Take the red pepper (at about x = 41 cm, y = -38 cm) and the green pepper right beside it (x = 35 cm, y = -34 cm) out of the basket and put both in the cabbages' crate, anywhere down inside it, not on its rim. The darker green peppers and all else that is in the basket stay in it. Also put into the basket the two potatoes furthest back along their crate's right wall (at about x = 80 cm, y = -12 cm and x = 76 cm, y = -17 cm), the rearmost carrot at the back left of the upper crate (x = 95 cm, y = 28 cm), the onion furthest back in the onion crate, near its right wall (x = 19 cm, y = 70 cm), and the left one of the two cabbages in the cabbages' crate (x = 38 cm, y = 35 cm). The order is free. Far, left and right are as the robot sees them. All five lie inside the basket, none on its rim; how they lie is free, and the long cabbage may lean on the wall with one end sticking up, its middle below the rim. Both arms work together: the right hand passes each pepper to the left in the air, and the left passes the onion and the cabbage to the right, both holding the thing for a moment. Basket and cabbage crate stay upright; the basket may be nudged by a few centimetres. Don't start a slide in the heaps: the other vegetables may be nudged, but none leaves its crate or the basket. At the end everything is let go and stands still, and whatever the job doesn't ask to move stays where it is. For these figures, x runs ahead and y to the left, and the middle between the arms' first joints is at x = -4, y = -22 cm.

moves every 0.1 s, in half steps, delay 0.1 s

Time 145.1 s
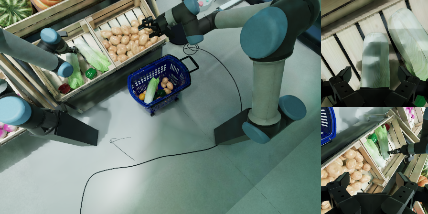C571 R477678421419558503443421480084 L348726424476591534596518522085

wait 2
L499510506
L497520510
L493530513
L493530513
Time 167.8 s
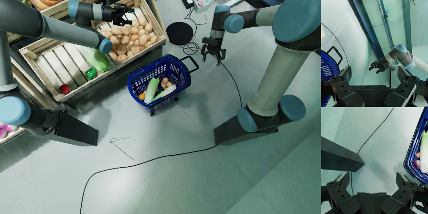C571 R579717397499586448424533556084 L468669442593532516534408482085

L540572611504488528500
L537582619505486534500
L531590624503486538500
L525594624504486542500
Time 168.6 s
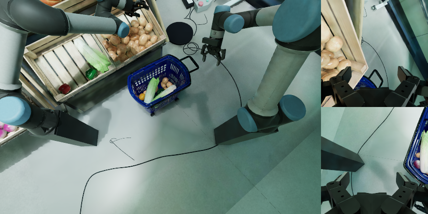C571 R579717397499586448424533556084 L476700484564570532576437485085

L482592586502500550500
L474584575502504550500
L470576565500504548500
L465566555500506546500
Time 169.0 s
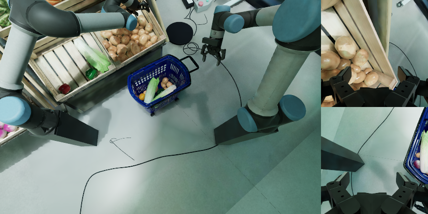C571 R579717397499586448424533556084 L472714499539586533592465484085

L462558546500506542500
L463550535497508538500
L466540529497506534500
L472532521496506528500
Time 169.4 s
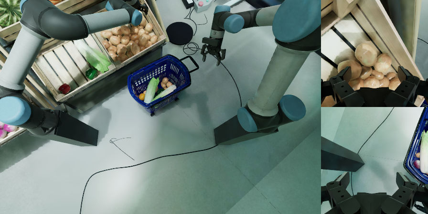C571 R579717397499586448424533556084 L465722506518594531597488480085

L477526514498504520500
L487518507499504512500
L494514503
L500510500
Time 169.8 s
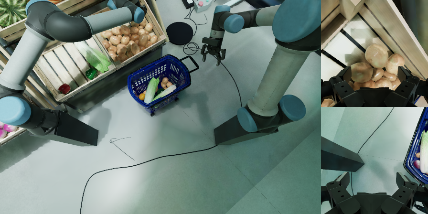C571 R579717397499586448424533556084 L461724508509595530598498478085

L502510500
L502510498
L502510498
L502506498
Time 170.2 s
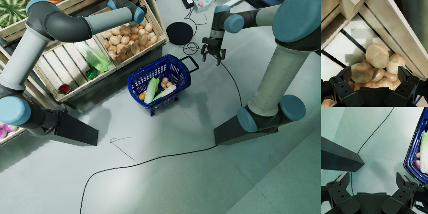C571 R579717397499586448424533556084 L461725508509595530598498478085

hold
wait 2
L504512504
L507522509
L509528513502500498500
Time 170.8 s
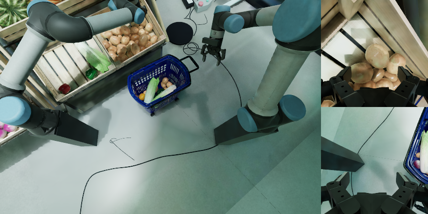C571 R579717397499586448424533556085 L462727509509595530597498478085

L507528513
L507528513
L505528516502498500500
L503518512
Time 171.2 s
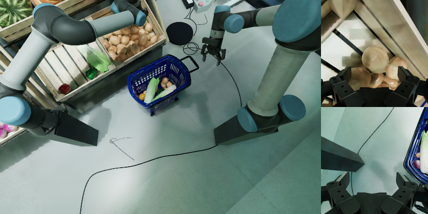C571 R579717397499586448424533556085 L464732511510595531597497478085

L501520510
L503522510
L503530512
L503530514
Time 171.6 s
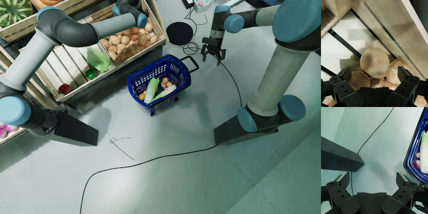C571 R579717397499586448424533556085 L465737513510594531598497478085

L501530512502500498500
L501530514
L499520510
L499516508
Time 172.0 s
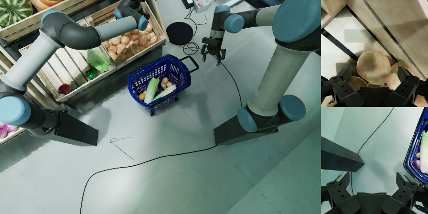C571 R579717397499586448424533556085 L466742515511594532598497478085

L497514506
L497516508
L497516508
L496510504500500500460
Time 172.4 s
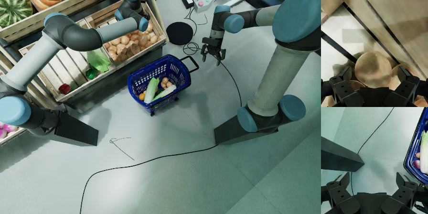C571 R579717397499586448424533556085 L466745515510594532598497478085

L496504502500500500460
L496498502500500500460
L496496504500500500460
L496496504500498500460
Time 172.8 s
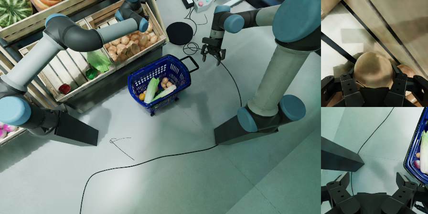C571 R579717397499586448424533556085 L466745515511594532597497478057

L494498503500498500460
L496498502500500500460
hold
hold
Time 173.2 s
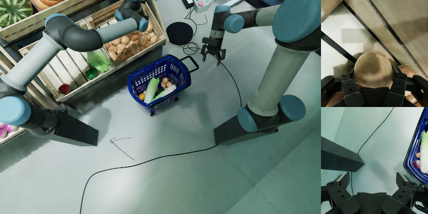C571 R579717397499586448424533556085 L466745516511594532597497478057

hold
hold
L497476494
L497454486
L494418476
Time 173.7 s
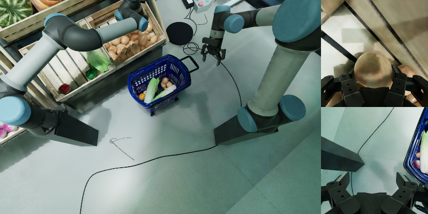C571 R579717397499586448424533556085 L464742515510594532598497478057

L496398472
L504390449502510502490
L510394429502520504490
L518406406503530508490
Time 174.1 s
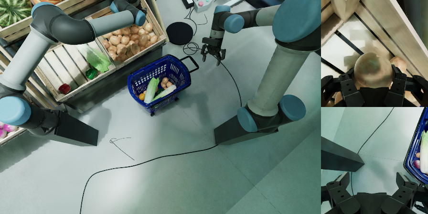C571 R579717397499586448424533556085 L464725507510594532596498474057

L519412400503534508490
L523418394503536510490
L523420394503536508490
L523418394503536508490
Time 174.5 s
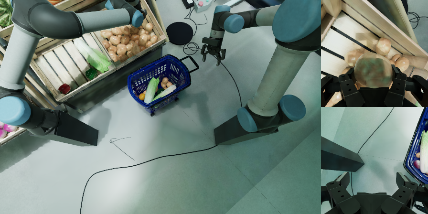C571 R579717397499586448424533556085 L466711488511595530589504454056

L521420394503538508490
L519428402503534508490
L518436412503530508490
L512460449502516504490
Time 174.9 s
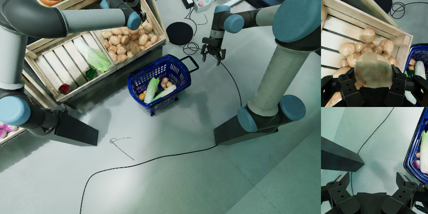C571 R579717397499586448424533556085 L469699471512595529577509436056

L506480477500508502490
L504494496
L504496498
L504496498
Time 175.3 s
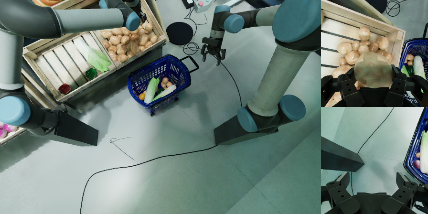C571 R579717397499586448424533556085 L469697468512595528574510434056

L504496498
L504498498
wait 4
L513518483498508502490
L543574440493526513490
L577650377484552527490
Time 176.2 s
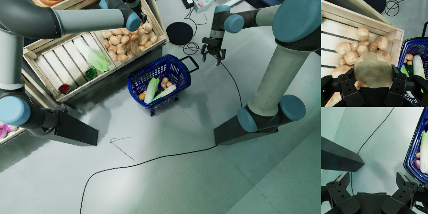C571 R579717397499586448424533556085 L472700465512596527570511430056

L594716317477574540490
L560656366483552530490
L549668347481558532490
L536688322477566534490
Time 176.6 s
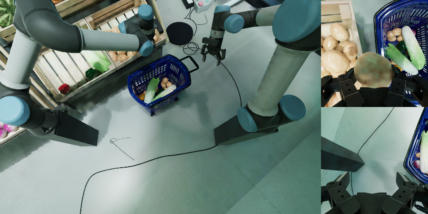C571 R579717397499586448424533556085 L485729439500599514539512409056

L530662345481558530490
L510640361482550526490
L497622374484546525490
L495622372482546524490
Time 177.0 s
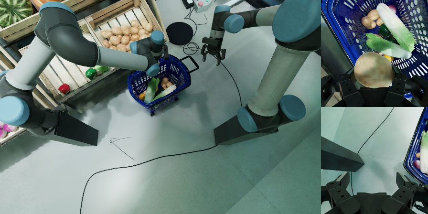C571 R579717397499586448424533556085 L490759409485599504499503400056

L491558441491520513490
L493522485496504504490
L494510499
L494508499
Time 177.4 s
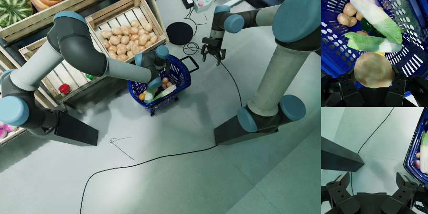C571 R579717397499586448424533556085 L490765402480598501490499401056

L494508499
L496508498
L498506500
hold
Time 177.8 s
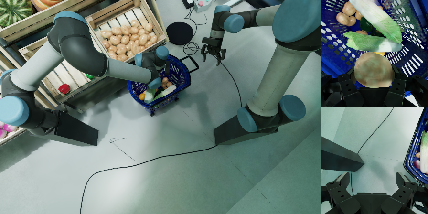C571 R579717397499586448424533556085 L489766402480598501490499401056

hold
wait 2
L488530503500506502490
L457602508501518506490
L411686512499532512490
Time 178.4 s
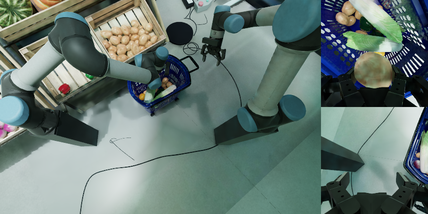C571 R579717397499586448424533556085 L487772402479598502486499401056

L372734511497540516490
L362720504496538518490
L392656500495528514490
L444572499499512506490
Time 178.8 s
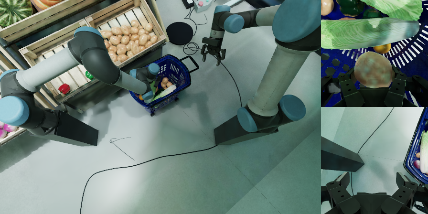C571 R579717397499586448424533556085 L466810403470595506464494407056

L482518502
L496500500
hold
hold
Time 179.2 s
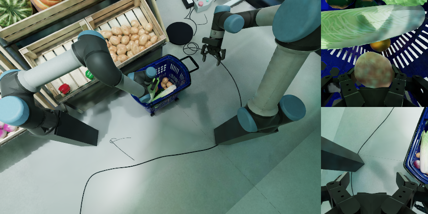C571 R579717397499586448424533556085 L463813403469595506463494407056

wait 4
L500510504
L498522504
L499532506
L496534504
L497534506
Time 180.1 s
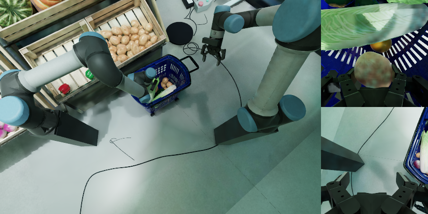C571 R579717397499586448424533556085 L463817404470595507463495407056

L496536504
L499536506
L496534504
L496534504
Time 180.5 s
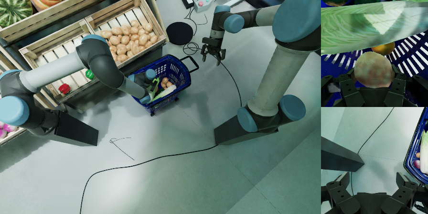C571 R579717397499586448424533556085 L462822405470595507463495407056

L496536504
L496538504
L496536504
L496536504
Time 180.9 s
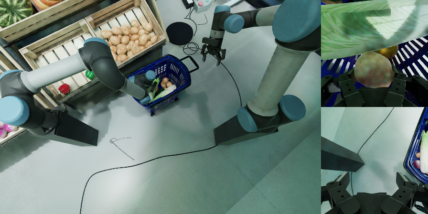C571 R579717397499586448424533556085 L462828405470595507463495407056

L497534506
L496532504
L498520502498500500518
L498510500498500500518
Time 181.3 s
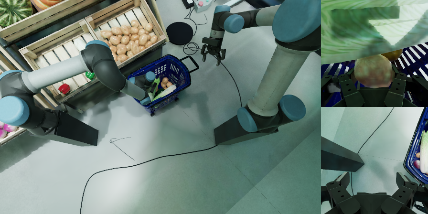C571 R579717397499586448424533556085 L461833406470595506463494407056

L498502500500500502518
L498500500500500502512
L502470496
L507440489
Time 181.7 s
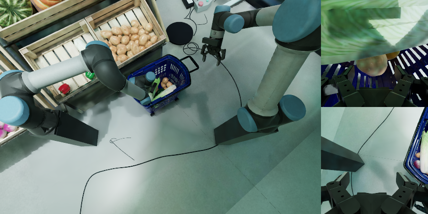C571 R579717397499586448424533556085 L461832406469595506463494407074

L511412487
L515406485
L513396487500502498505
L511388487500502498505
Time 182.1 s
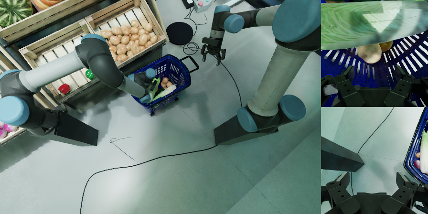C571 R579717397499586448424533556085 L462815404469595506463494407075

L507378493
L508372495
L510370503502496498500
L513370509502494496500
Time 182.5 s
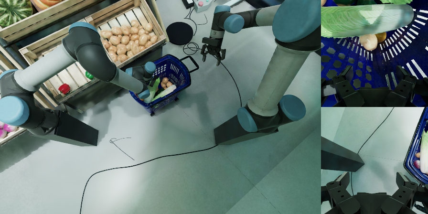C571 R579717397499586448424533556085 L463793404470595506463494407079

L520374520501486490500
L523376530501484486500
L530382542502476480500
L532386549504474480500
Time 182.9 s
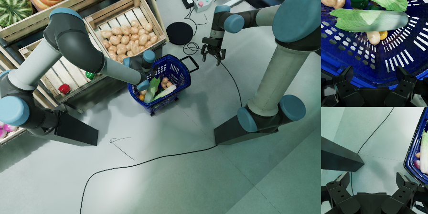C571 R579717397499586448424533556085 L467770409477597505472498404079

L537388553504470478500
L537386553504470478500
L539384553504470476500
L539384555504472476500
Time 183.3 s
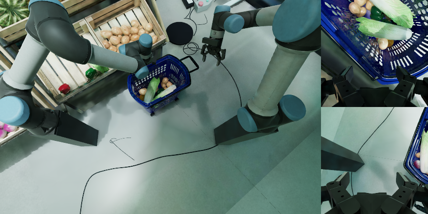C571 R579717397499586448424533556085 L473751418490599504491503400079

L539384555504472476500
L539384555504472476500
L536396549504474480500
L532406545504476482500
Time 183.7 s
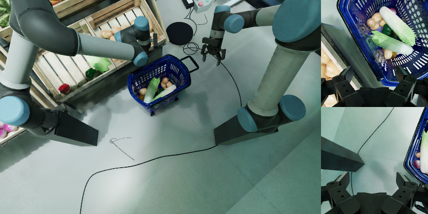C571 R579717397499586448424533556085 L480731428504600506509506401079

L520444526503486490500
L509472511501494494500
L504494502
L504496500
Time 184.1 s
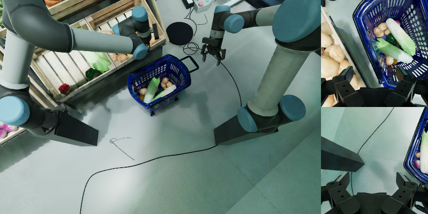C571 R579717397499586448424533556085 L482724431508599508516506401079

L504496502
L504496500
hold
hold
hold
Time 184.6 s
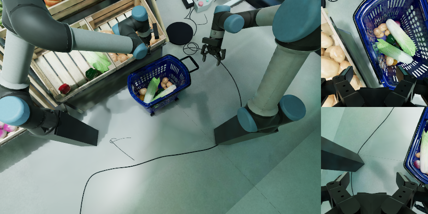C571 R579717397499586448424533556085 L482724431508599508516506401079

hold
L508508539506490495500
L515526641523464486500
L509548760542430472500
L498540703532444479500
L469544718536438473500
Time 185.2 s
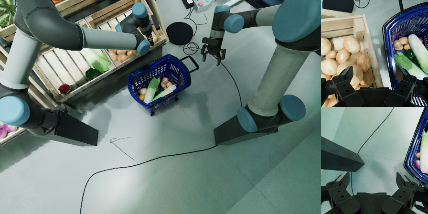C571 R579717397499586448424533556085 L484729465515594530547520414079

L447540714536436471500
L437542716537434469500
L461524600517468486500
L484514525504492498500
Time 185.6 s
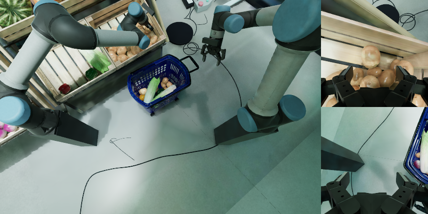C571 R579717397499586448424533556085 L476734496516584552575525438079

L496510500
L496510500
L496510500
L496510500
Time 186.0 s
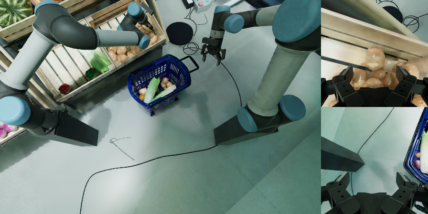C571 R579717397499586448424533556085 L476734496515584552575525438079

L496508500
L498504500
hold
hold
